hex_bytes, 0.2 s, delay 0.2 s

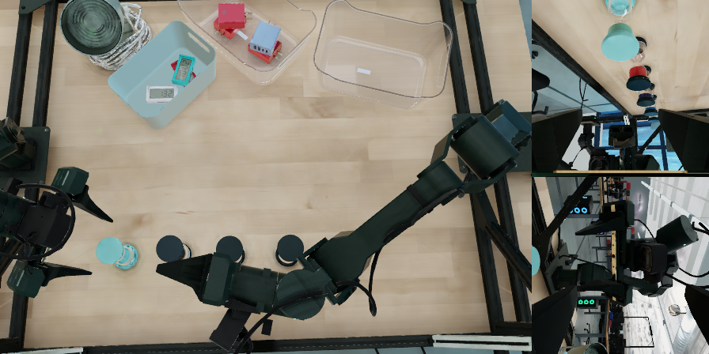R -124 662 52, -98 -1 19, 0 -100 -1, 79. L -257 724 96, 68 70 -21, 30 0 95, 79. Camera 909, 1 96 27, 100 -1 0

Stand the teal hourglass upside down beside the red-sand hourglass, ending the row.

8008008008008008000008068038037F58087FA000
